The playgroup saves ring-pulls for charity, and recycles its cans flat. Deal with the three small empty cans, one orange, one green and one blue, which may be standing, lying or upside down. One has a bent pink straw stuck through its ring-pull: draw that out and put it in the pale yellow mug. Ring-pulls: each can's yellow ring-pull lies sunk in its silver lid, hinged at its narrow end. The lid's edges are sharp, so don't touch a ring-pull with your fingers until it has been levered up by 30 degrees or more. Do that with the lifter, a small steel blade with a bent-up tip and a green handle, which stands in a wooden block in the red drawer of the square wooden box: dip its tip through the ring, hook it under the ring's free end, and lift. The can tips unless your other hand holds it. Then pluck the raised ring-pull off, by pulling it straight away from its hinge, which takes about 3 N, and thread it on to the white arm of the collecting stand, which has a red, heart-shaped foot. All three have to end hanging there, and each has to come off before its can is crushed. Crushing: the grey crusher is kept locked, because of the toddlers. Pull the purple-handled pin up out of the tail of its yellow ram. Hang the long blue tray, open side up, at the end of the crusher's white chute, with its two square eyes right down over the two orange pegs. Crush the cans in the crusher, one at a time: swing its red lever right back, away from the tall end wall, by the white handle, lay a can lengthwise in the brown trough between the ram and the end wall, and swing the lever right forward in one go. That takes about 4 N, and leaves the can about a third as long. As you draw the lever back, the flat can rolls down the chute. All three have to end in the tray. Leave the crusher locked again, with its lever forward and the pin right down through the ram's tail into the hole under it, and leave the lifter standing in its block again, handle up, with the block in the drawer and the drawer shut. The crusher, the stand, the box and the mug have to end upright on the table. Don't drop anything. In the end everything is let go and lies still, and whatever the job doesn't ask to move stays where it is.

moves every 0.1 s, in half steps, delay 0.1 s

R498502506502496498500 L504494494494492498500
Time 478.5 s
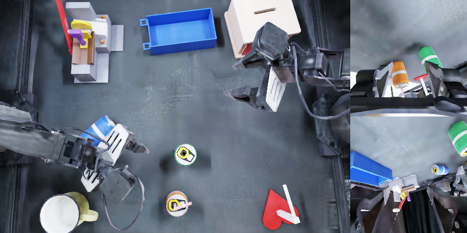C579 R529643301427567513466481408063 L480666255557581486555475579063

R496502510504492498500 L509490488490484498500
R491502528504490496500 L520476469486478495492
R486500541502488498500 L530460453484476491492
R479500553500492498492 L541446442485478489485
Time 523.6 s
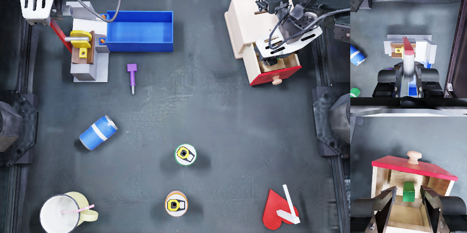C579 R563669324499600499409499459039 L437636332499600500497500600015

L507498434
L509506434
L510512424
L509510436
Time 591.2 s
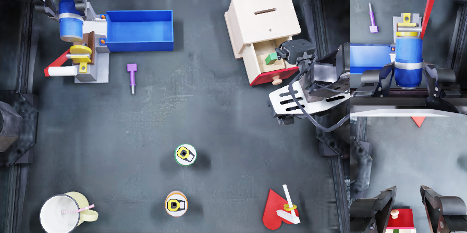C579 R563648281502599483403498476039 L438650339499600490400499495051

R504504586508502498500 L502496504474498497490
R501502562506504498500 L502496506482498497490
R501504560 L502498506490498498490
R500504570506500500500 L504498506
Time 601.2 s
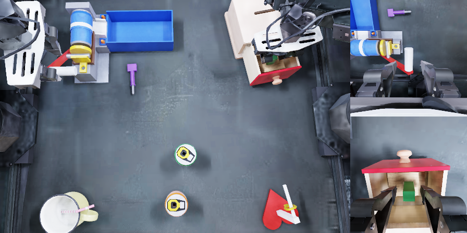C579 R562669324499600500402499481039 L439637304501600500504500400047

L502524498
L502522496
L502522496
L502522496
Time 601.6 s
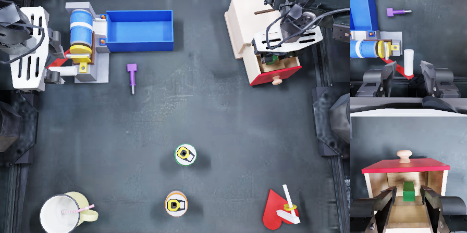C579 R562669324499600500402499481039 L439640304502600500504500400047

L502524496
L502524496
L502522496
L502518496
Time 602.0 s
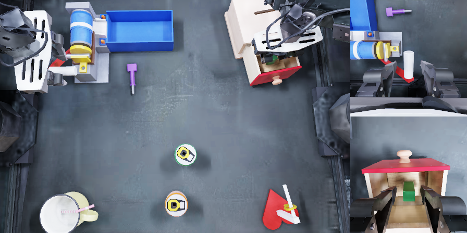C579 R562669324499600500402499481039 L439643304502600501505501400047

L502512496
L500510496
L502508498
L502508496
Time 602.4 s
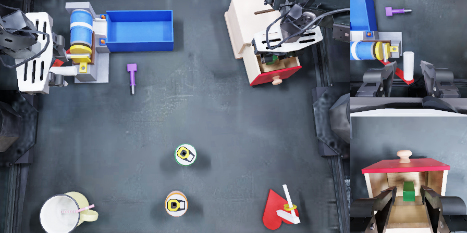C579 R562669324499600500402499481039 L439644304502600501505500400047

L502506496
L502504498
hold
hold
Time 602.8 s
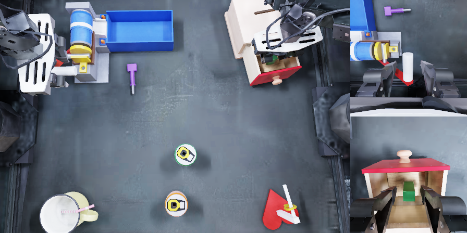C579 R562669324499600500402499481039 L440645303501600500504500400047

hold
hold
L500498500500500500460
L500498500500500500460
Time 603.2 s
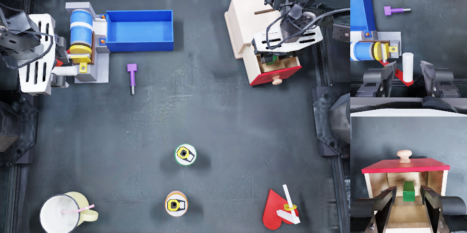C579 R562669324499600500402499481039 L440645303501600500504500400033

L502498500500500500467
L502498500500500500486
L500498500500500500485
L500498500500500500485
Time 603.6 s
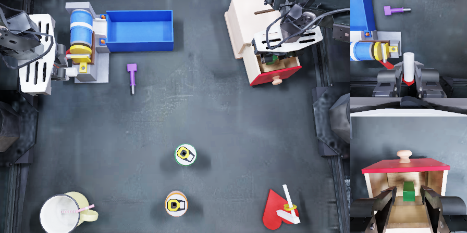C579 R562669324499600500402499481039 L440645303501600500504500400016

L501486516
L500474530
L501464552
L499458566
L499468552
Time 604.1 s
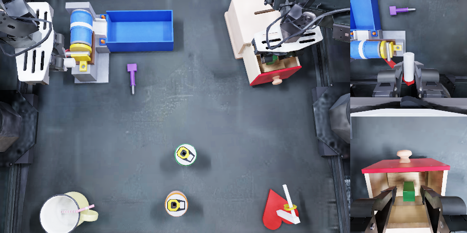C579 R562669324499600500402499481039 L439641309499600500504500400016

L499474556
L499474568502498498490
L499476562
L499484568
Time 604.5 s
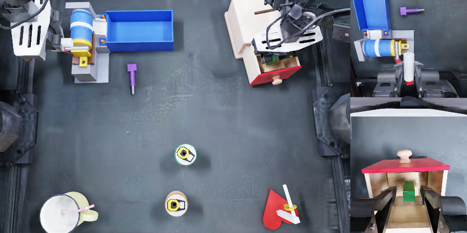C579 R562669324499600500402499481039 L439637319499600499504499400016

L498486578
L499490568
L498498570
L498504578
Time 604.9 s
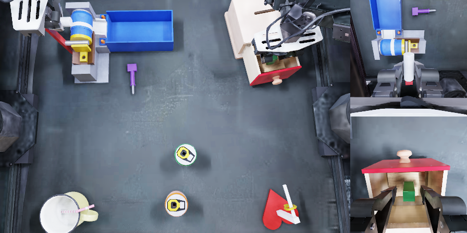C579 R562669324499600500402499481039 L439635329499600499504499400016

L499504564
L497512566
L496520574
L497518562
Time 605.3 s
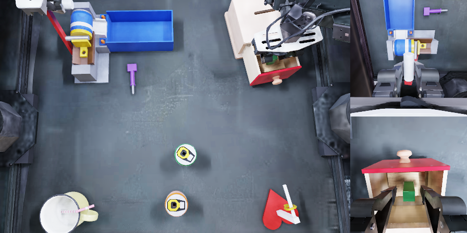C579 R562669324499600500402499481039 L438637341499600500504500400016

L497524554
L497526550
L498526548
L498522536
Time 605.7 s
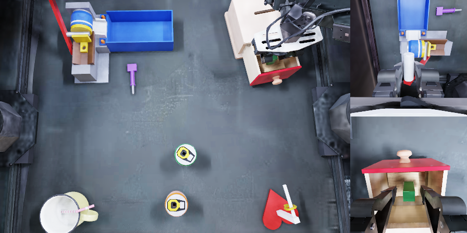C579 R562669324499600500402499481039 L438641351500600501504501400016

L499518528
L499516522
L497516518
L497514516
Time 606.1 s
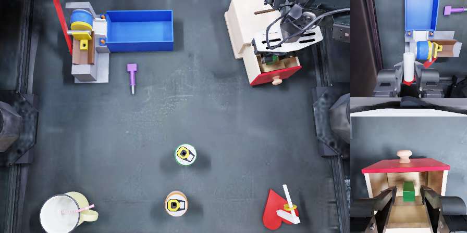C579 R562669324499600500402499481039 L438643355500600501504501400016

L499512514
L497512514
L497512512
L497512514
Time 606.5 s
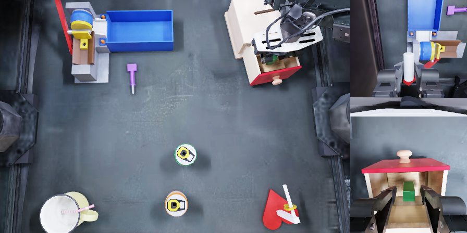C579 R562669324499600500402499481039 L438644356500600500504500400016

L497512514
L497512512
L499510512
L499510512
L499510512
L497510514
L497510514
L497512512
L499510512
L497510512
L498498498
L499486482
L502472454
L502456430
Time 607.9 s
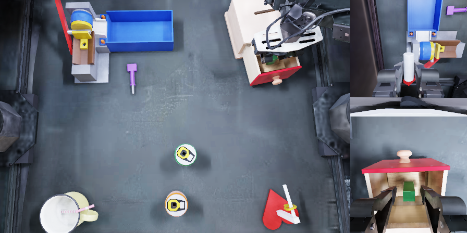C579 R562669324499600500402499481039 L438643355500600500504500400016

L504452414
L505460410
L503474432
L504482430
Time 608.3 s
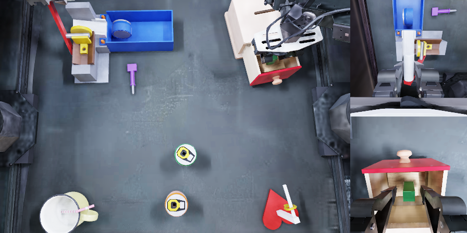C579 R562669324499600500402499481039 L438637342499600500504500400015

L504484422
L503490434
L503496432
L504500422
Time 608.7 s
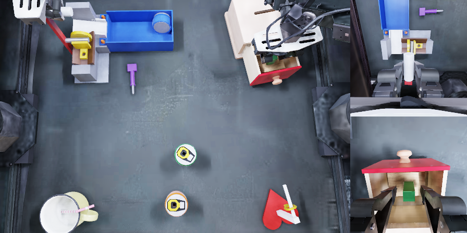C579 R562669324499600500402499481039 L439635332499600500505501400015

L503502434
L505510434
L506516426
L505514438
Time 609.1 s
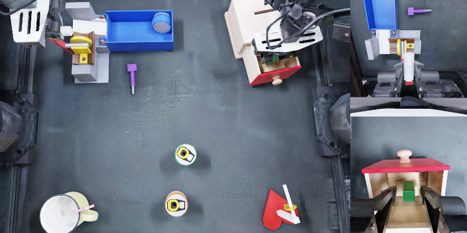C579 R562669324499600500402499481039 L439636321499600500505500400015

L505520444
L505522448
L505522450
L504518462
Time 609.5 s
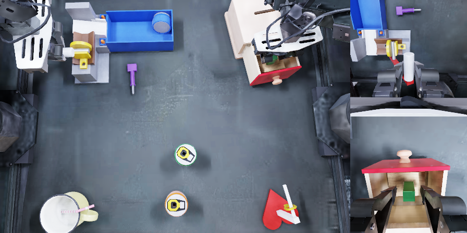C579 R562669324499600500402499481039 L439640310499600500505500400015

L504516470
L503514474
L503512476
L503512480
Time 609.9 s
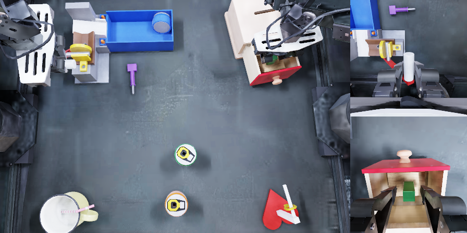C579 R562669324499600500402499481039 L440643306499600500505500400015

L503510482
L503510482
L503508482
L503508486
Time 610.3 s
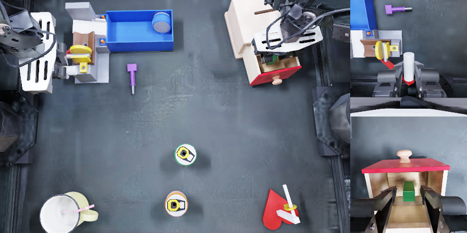C579 R562669324499600500402499481039 L440645303498600500505500400015

L502504490
L501502490
L500502492
L500502492
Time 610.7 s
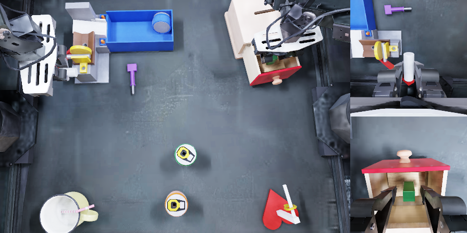C579 R562669324499600500402499481039 L440645303499600501505501400015

L501502490
L502502492
L500502492
L502502492
L500502492
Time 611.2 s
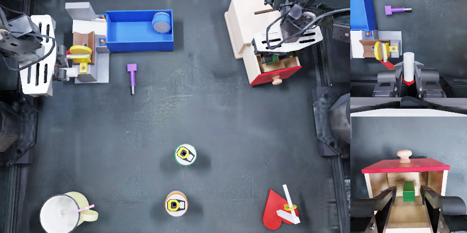C579 R562669324499600500402499481039 L440645303500600501505502400015

L500502492498500500530
L500502492498500500530
L500502494498502500522
L496500504500500500505
L496500506
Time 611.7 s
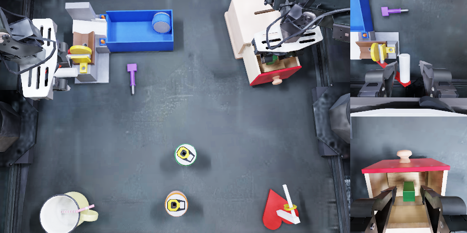C579 R562669324499600500402499481039 L440645301500600500504500400043

L496500506
L498498506
L498482504
L500466504
L504446502500502496500
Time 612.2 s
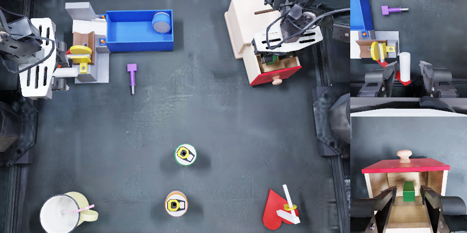C579 R562669324499600500402499481039 L440644301500600500505500400043

L506438502498504492500
L516448497495510482500
L526462491493514476500
L545474480492518468500
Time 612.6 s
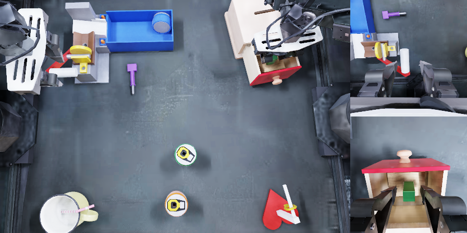C579 R562669324499600500402499481039 L441636301505600497500497400043

L561480473490522463500
L572484466490522465511
L574488460490520467511
L560494465491514476506
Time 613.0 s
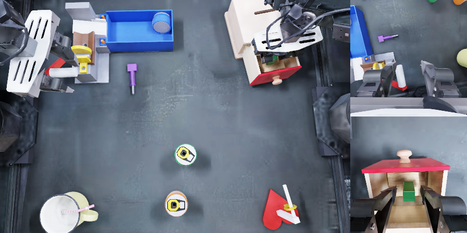C579 R562669324499600500402499481039 L452632296527596489485493401053

L564500461491516480510
L568504457491516480509
L572504454491518478505
L573506452491518478500
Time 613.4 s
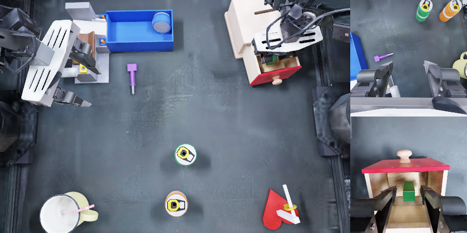C579 R562669324499600500402499481039 L463632289539590482475491404062

L575512452491516478500
L577514450491516478500
L575520450489516477500
L575526452489518477500
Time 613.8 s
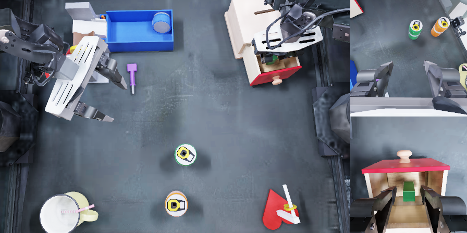C579 R562669324499600500402499481039 L475634281549583473463492407062

L573528452489516477500
L568536453489516477500
L564542453489516477500
L558544459489514479500
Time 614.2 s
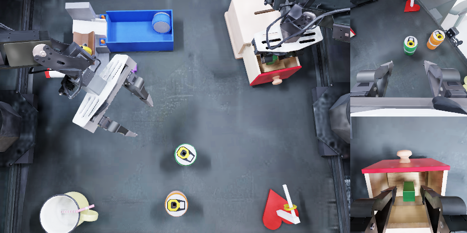C579 R562669324499600500402499481039 L486639275556575465453493412062

L550552464489512481500
L546560466489512481500
L535552474491508486500
L527552479491506488500
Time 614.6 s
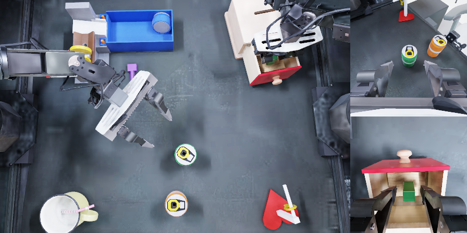C579 R562669324499600500402499481039 L494648270561566456444496417062

L519554481491508488500
L515552483491506490500
L511538487492504492500
L506530490492502494500
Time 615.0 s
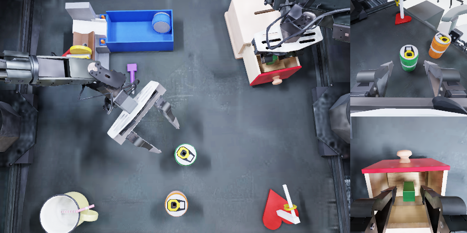C579 R562669324499600500402499481039 L498658267563559450439499421062

L504526494494502494500
L504522498494502496500
L504520500494500496500
L502518500
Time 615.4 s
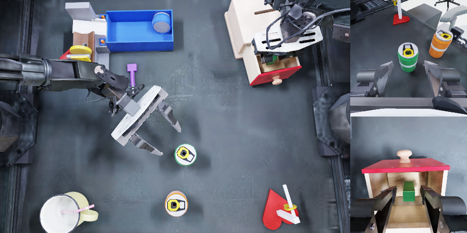C579 R562669324499600500402499481039 L498662267564556448437500422062

L502516498496500498500
L502514498496502496500
L502514498
L502508500
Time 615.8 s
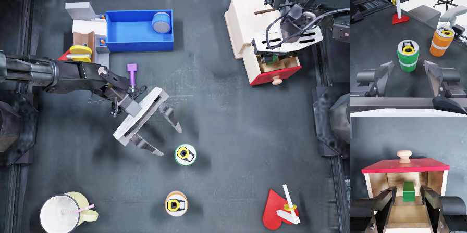C579 R562669324499600500402499481039 L499665266565554447436500423062

L500504500
hold
hold
hold
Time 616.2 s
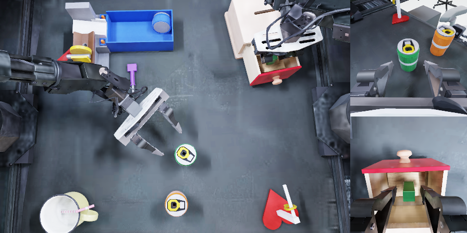C579 R562669324499600500402499481039 L499666266565554446436500423062

L512508493
L525518483
L535522474
L538516468
L534512470
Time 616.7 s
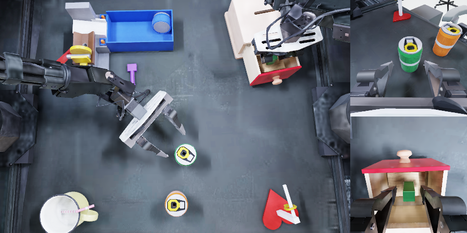C579 R562669324499600500402499481039 L502670265565554447437499422062

L525506477
L521504481
L521500483
L519502481
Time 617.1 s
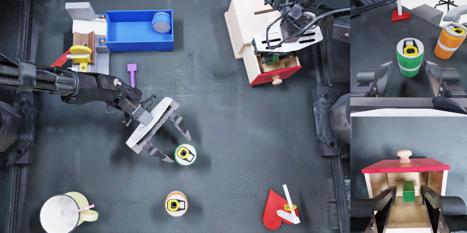C579 R562669324499600500402499481039 L505673262565554447438499422062

L519500481
L519500481
L519500481
L515498485
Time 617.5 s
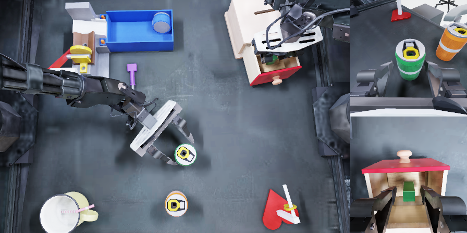C579 R562669324499600500402499481039 L507675261565554447438498422062

L511496487
L508492490
L508490490
L508490490
